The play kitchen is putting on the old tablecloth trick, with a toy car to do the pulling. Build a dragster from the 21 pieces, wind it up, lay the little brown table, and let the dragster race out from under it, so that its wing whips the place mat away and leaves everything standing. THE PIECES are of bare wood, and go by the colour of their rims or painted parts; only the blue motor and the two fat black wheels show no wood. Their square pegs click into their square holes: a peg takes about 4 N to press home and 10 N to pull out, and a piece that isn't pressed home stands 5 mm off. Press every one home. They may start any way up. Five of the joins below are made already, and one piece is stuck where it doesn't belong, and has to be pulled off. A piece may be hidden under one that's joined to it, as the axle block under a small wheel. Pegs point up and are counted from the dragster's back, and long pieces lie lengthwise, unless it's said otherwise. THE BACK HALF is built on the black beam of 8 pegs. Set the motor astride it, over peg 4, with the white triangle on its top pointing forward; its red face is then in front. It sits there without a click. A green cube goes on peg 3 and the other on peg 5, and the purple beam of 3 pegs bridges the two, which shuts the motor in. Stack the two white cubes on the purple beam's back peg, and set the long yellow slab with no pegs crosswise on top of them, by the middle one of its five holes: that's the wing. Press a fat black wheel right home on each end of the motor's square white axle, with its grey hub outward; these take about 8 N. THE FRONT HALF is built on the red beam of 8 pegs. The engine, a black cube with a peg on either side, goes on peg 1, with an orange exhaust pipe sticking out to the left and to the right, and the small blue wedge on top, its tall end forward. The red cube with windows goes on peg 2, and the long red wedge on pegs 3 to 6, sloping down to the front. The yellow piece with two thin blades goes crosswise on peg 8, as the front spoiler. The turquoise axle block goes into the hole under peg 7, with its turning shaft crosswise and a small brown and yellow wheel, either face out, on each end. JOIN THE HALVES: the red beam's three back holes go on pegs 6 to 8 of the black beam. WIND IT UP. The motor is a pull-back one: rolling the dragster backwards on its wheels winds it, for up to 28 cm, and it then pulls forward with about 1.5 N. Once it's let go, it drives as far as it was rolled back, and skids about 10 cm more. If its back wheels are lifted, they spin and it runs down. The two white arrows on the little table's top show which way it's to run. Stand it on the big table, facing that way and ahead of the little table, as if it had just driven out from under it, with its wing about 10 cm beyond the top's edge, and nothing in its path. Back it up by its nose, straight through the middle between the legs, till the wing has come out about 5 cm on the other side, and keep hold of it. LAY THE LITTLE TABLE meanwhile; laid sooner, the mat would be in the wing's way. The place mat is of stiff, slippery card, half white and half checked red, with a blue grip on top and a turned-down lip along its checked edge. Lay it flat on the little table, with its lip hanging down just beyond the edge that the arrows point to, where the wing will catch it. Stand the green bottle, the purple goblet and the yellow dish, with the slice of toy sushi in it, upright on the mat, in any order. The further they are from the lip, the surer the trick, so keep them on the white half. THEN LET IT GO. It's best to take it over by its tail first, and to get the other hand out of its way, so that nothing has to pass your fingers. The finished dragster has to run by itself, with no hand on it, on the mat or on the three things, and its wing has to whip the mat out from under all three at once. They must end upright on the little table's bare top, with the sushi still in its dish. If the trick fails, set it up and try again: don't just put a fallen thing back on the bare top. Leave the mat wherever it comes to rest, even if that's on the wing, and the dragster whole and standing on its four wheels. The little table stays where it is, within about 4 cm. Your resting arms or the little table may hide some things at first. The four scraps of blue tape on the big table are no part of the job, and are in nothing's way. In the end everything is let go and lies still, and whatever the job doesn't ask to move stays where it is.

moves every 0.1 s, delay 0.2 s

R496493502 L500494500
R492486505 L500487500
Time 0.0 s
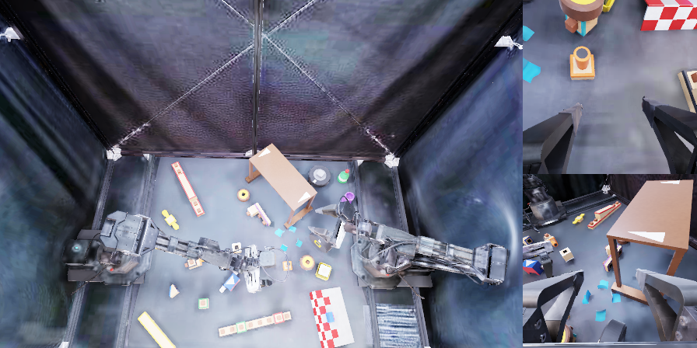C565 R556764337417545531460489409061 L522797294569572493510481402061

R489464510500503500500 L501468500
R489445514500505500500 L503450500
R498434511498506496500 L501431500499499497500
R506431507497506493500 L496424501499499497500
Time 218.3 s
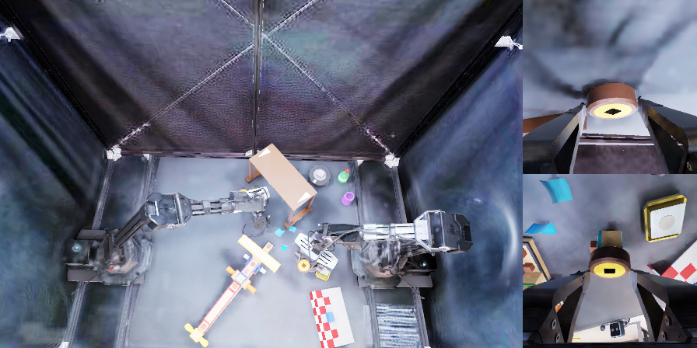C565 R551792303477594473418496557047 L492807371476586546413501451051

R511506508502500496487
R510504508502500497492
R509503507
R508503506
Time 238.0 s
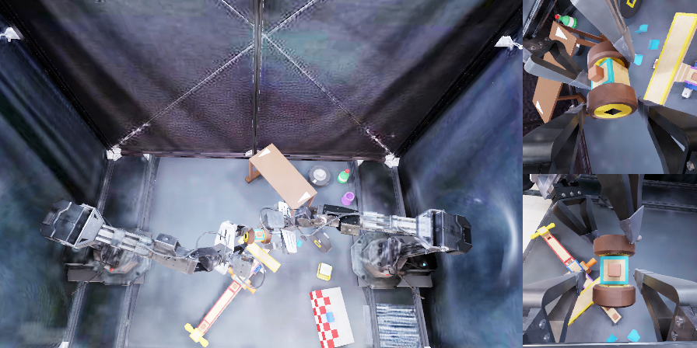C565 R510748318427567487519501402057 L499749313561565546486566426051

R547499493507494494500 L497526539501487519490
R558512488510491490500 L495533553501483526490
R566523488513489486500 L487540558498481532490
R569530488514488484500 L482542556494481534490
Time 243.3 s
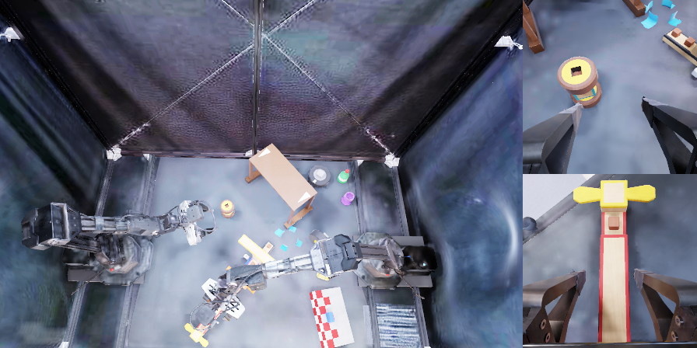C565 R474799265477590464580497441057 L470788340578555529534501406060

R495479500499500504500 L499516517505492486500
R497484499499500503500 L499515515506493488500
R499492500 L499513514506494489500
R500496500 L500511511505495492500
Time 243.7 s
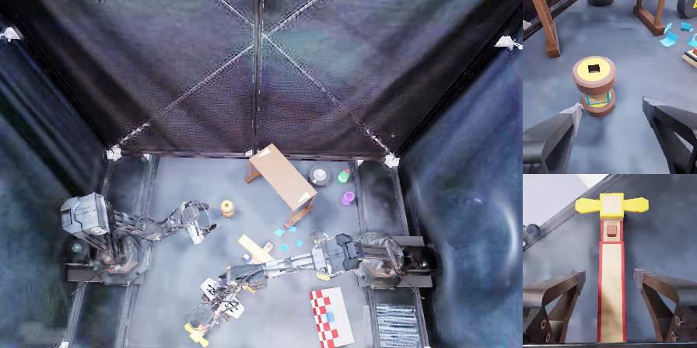C565 R473795265474589463581499441057 L471794345584538539544497410060

L502508509503497495500
L503505506502498497500
L503503504
L502502501
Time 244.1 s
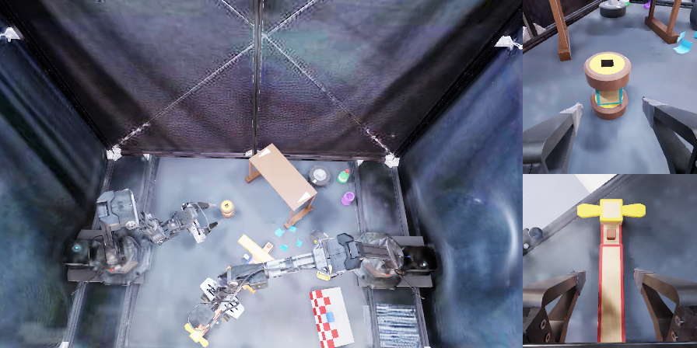C565 R473793265473589463581500441057 L471797349585529545548496412060

hold
hold
hold
hold
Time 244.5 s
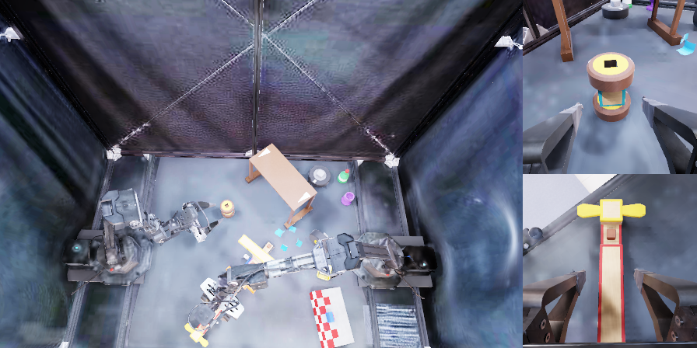C565 R473793265473589463581500441057 L471798349584528546549497413060

hold
hold
hold
hold
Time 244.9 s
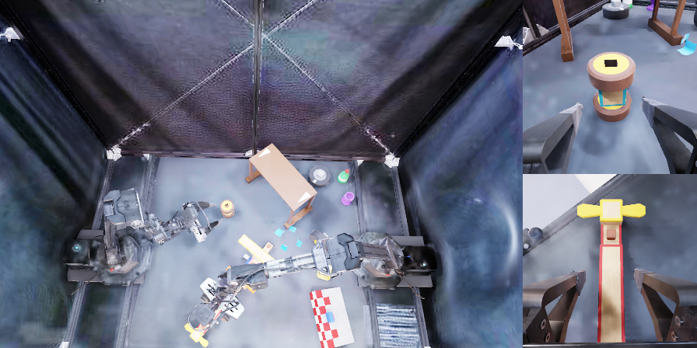C565 R473793265473589463581500441057 L472798350584527546549497413060

R499503499 L502501501
R498506498 L504501502
R496512495 L510504505
R495520493 L515505509
R494527489 L516506510
R494532487 L515506510
R495530488 L510504508
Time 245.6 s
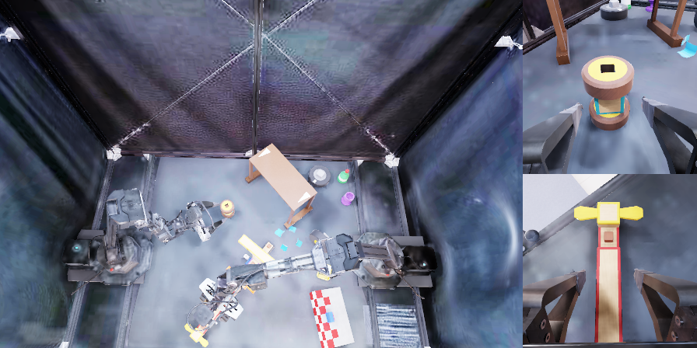C565 R471794264472589463580501440057 L476799351585527546548496413060

R496525489 L506502506
R498519493 L502501504
R499515495 L500501504
R500512497 L499500503
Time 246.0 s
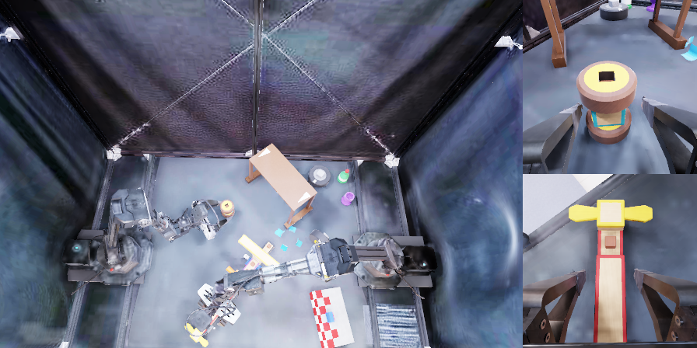C565 R469801261472589463581501441057 L479800352585527546548496413060

R500512498 L499500503
R501511497 L499500503
R500510498 L499500503
R500510498500500499461 L499500503501500501460
R501508498500500499461 L500500502501501500460
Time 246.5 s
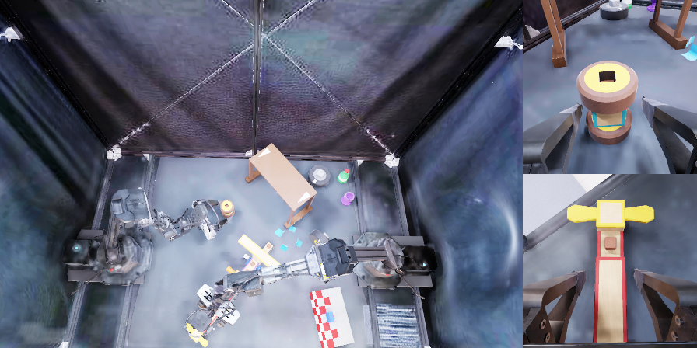C565 R469802261472589463581501441057 L480801353585527546549496413060

R501504497500500499474 L500500500500501500471
R501503498500499499487 L500499500500500500488
R501503498500499499487 L500499500500500500488
R501502498500499500487 L500499500500500500488
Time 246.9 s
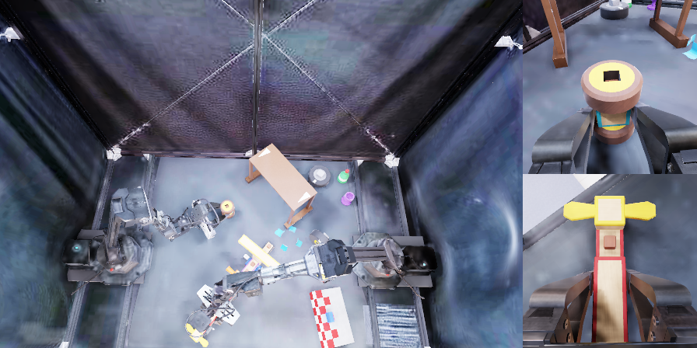C565 R469803261473589463581500441031 L479801353585527545548497412031

R501503498
R501503498
R501503499
R501503499
R501503499
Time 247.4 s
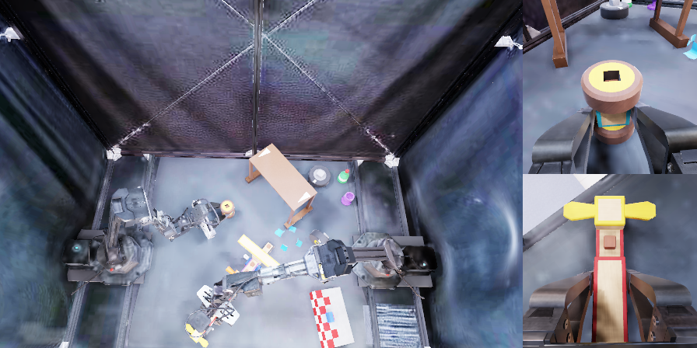C565 R469803261473589463581500441031 L479801353585527545548497412031

R501503499
R501503499
R501503499
R501496500498500501490
R501489500496500503490
R500470501492500506490
R500452502489501509490
R495434506486503513490
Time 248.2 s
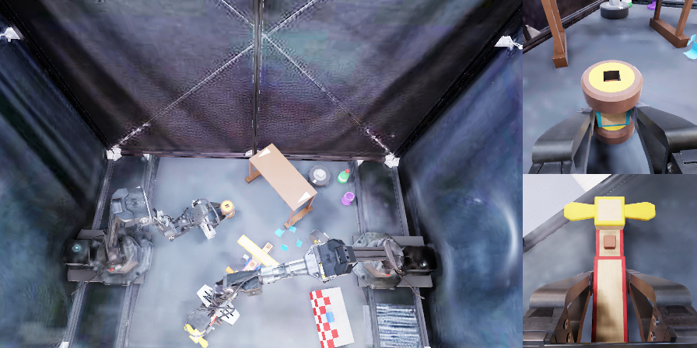C565 R469803260472587460581499441031 L479801353585528545548497412031

R489422511484505516490
R485422519483509516490
R483427525484511516490
R482431531485513516490
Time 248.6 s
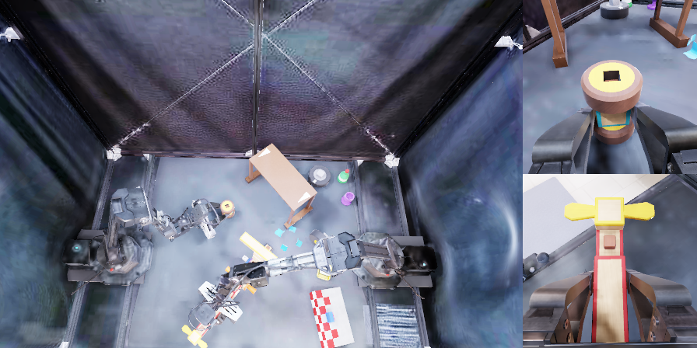C565 R468786261460574447580500440031 L479801353585528545548497412031

R483433535486514516490
R487436540487516515490
R491439545488517515490
R497443547489517515490
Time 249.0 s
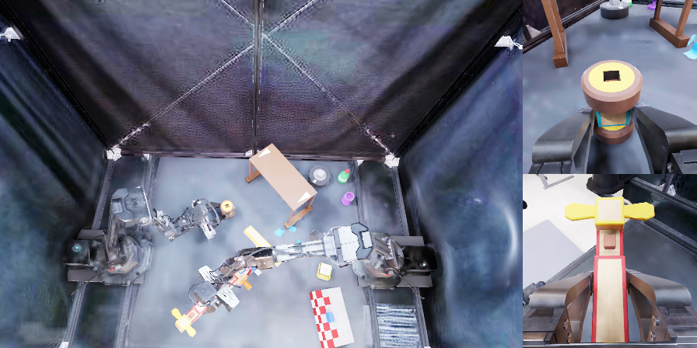C565 R463769270441558444570502428031 L479801353585528545548497412031

R502446549489517515490
R507452547491516514490 L500499500
R510457544492516513490 L501498499
R513462539493514512490 L500492499
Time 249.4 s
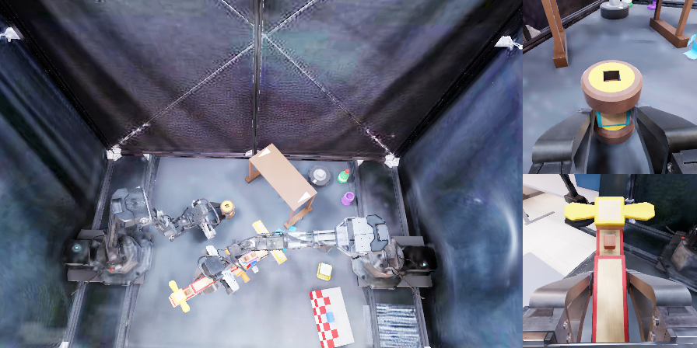C565 R463756285423541450555503417031 L479801353585528545548497412031

R515464536493513511490 L501486500
R517467533493511511490 L502475495497501496490
R519468531493511511490 L504468490494501493490
R522470530494510511490 L508456476486504484490
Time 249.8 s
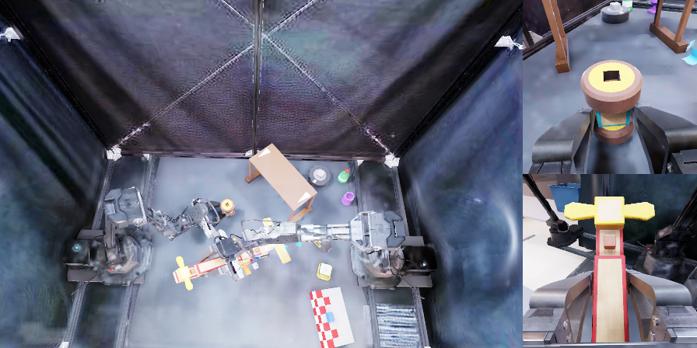C565 R466748294413529459544505410031 L480797353585527546548496413031

R524471528494510511490 L512447463479507477490
R529471526494509513490 L511441454474510473490
R533471526493509514490 L508439450472512472490
R538471525493508516490 L501440447470515473490
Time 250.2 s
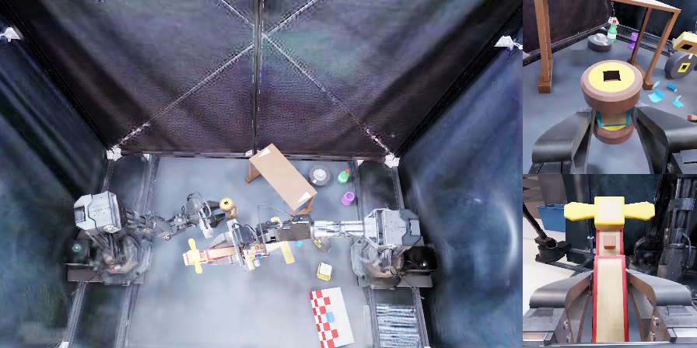C565 R473741302406516469533505406031 L482779346591515538541469414031

R542472524493507517490 L497440446469517474490
R535477518495505514490 L490442447467519476490
R526483513496503511490 L486444446467521477490
R515489507498501507490 L479446447466523479490
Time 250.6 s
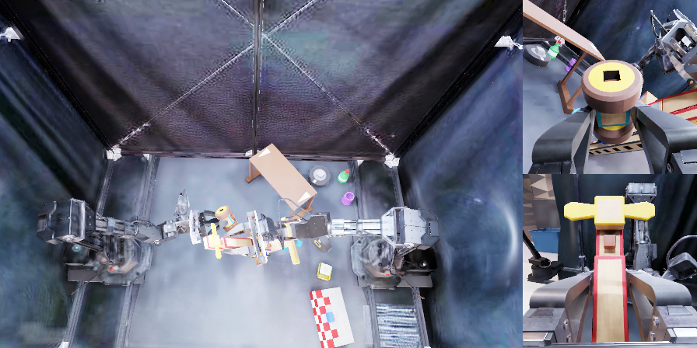C565 R487734310403497477523505403031 L479753328598491518504423436031

R509492505498501504490 L475448447466525481490
R505493504 L477455456470524485490
R504494504 L483463463474523488490
R503494503 L496477479485515494490
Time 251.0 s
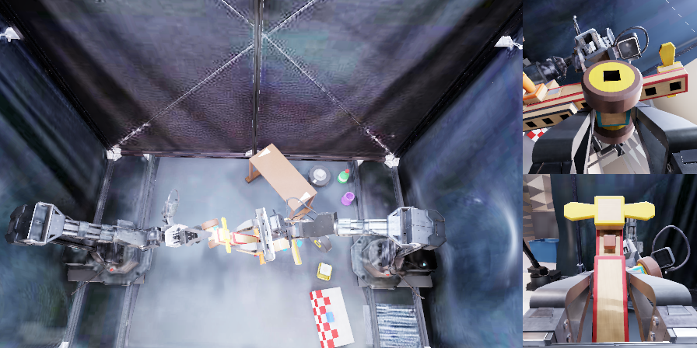C565 R490733311403493479521504402031 L471736314596471501472408472031

R503495503 L507487489493508497490
R503496502 L510494495498503499490
R502496501 L510497498
R501496502 L508498498
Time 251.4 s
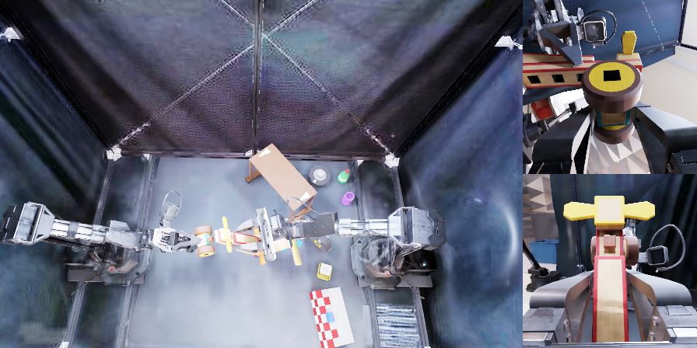C565 R490732311403492479521503402031 L468728308592462492462408496031

R500498502 L507499498
R500498501 L507499498
L506500498
L505499498
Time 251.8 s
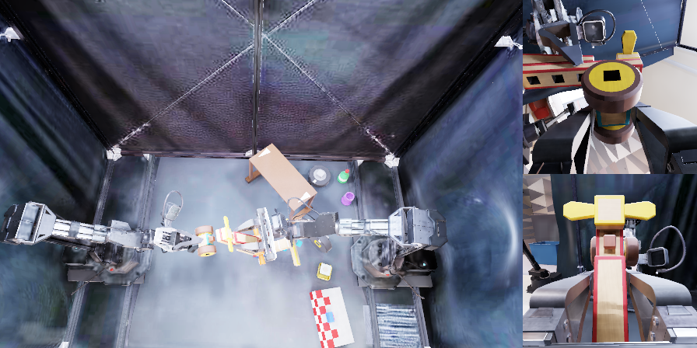C565 R491732312403491479521503402031 L469727308592462492462408496031

L503500498
hold
hold
hold
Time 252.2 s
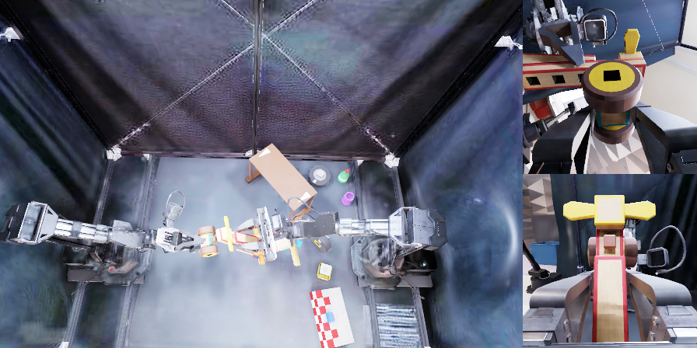C565 R491731312403491479521503402031 L470727307592462491462408496031

hold
L503499499
L505498499501500500490
L506498499
L506498500
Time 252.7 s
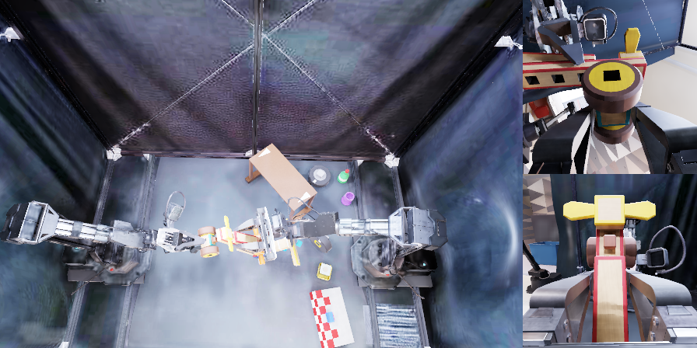C565 R491731312403491479521503402031 L470727307592462491462408497031

L507498501
L507498502
L507497503
L506498503
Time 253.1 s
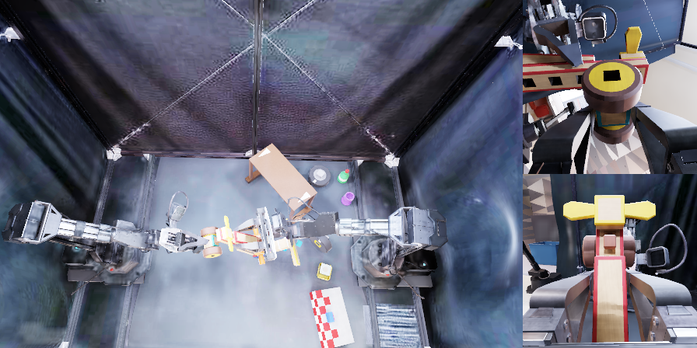C565 R491731312403491479521503402031 L473726307592462490461408496031

L504499504
L502500504
L501500504
L501500503
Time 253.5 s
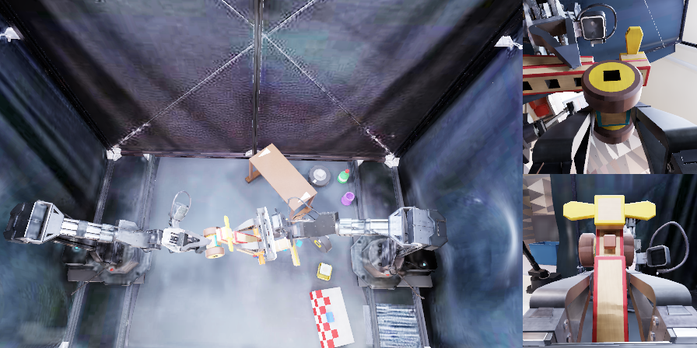C565 R491731312403491479521503402031 L474725306592462489461408496031

L500500503
L500500503
L500500503
L500500502
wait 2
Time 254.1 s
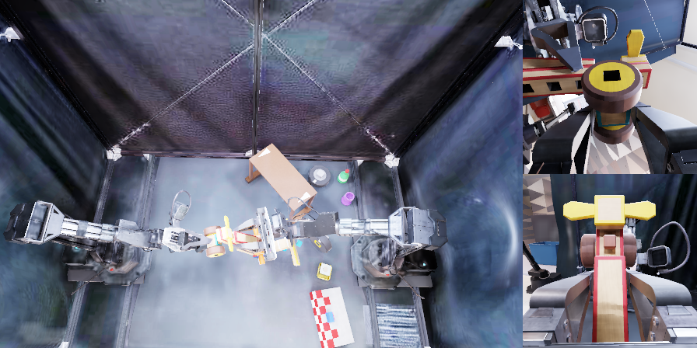C565 R491731312403491479521503402031 L474725307592462490462408496031

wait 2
L500499501
L501498502500499500490
L502498502
L502498501
L503498500
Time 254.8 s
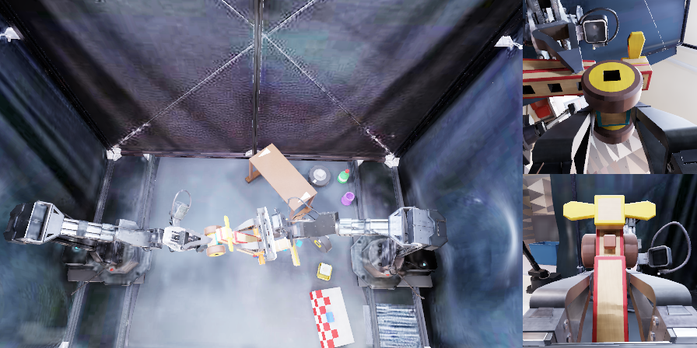C565 R491731312403491479521503402031 L475725308592463491462408496031

L504499500
L503500500
L502500500
hold
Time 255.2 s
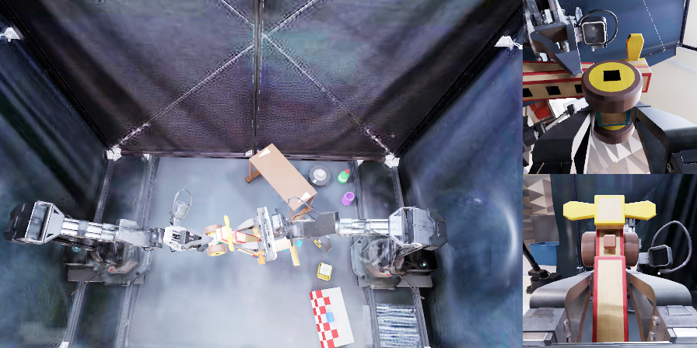C565 R491731312403491479521503402031 L475725308592462491462408496031

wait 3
L502499501
L505497503
L505496502
L505495503
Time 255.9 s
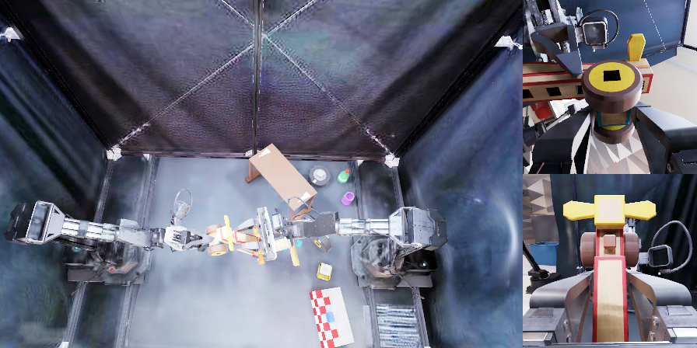C565 R491731312403491479521503402031 L476724308592463491462408496031

L505494504499499500490
L505493505
R500502499 L504495505
R499503499 L500500500500500500490
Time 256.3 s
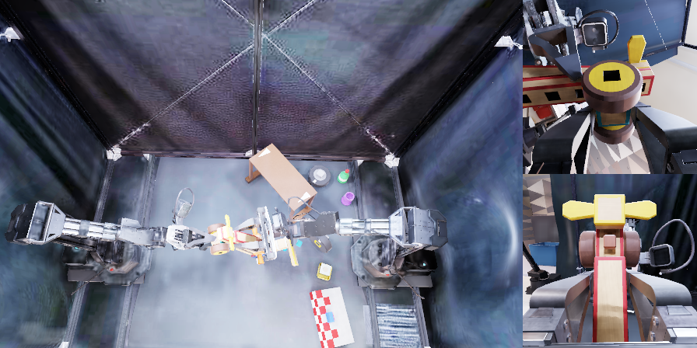C565 R491730312403490479521504402031 L477723308592463491462408495031

R499504499
R499503499
R499503499
R499503499 L502498502
R499503499 L504497504500500501490
R499503499 L505494505
R499504499 L506493506499499501490
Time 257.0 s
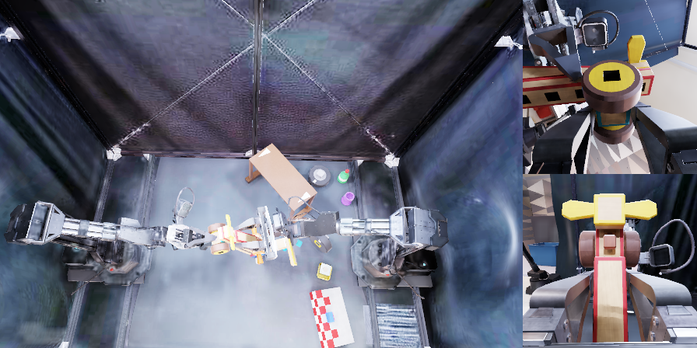C565 R491730312403490479521504402031 L478723309593463490463407495031

R499505499 L500500500500500500490
R498506499 L500500500
R498507499
R498507499
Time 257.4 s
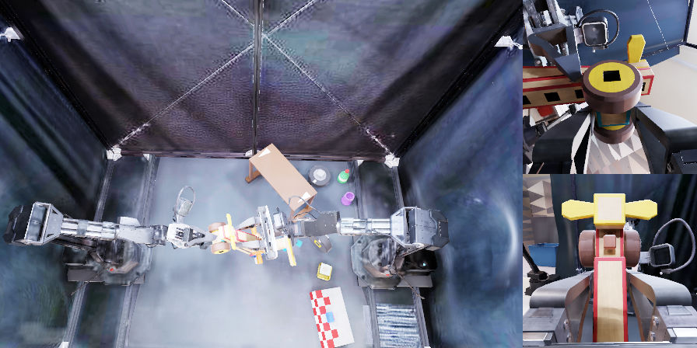C565 R491729312403490479520504402031 L478722309593464490463407495031

R498507499
R498507499 L502499502
R498507499 L504498504499500501490
R498507499 L505496506
R498507498 L506495506499499501490
R498506497 L500500500500500500490
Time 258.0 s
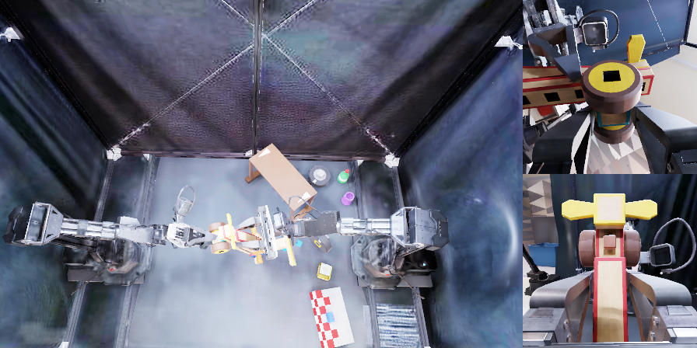C565 R491729313403490479520504402031 L478722309593464489464407495031

R498507497 L500500500
R498508497
R498508497
R498508497 L502499502
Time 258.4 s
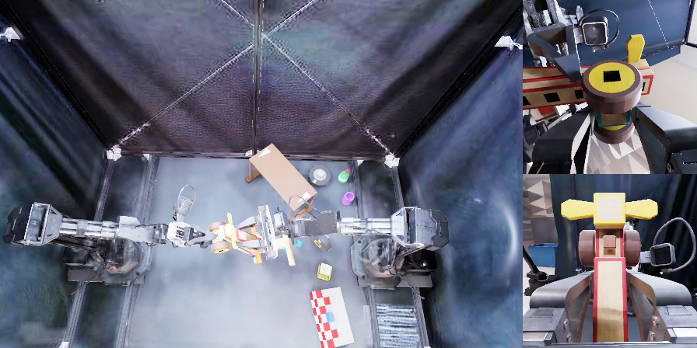C565 R491729313403489480520504402031 L478721309593465489464407495031

R498508497 L504498504500499501490
R498508497 L505496506
R498508497 L506495507499499501490
R498508497 L506493509
R497508497 L507493511499498501490
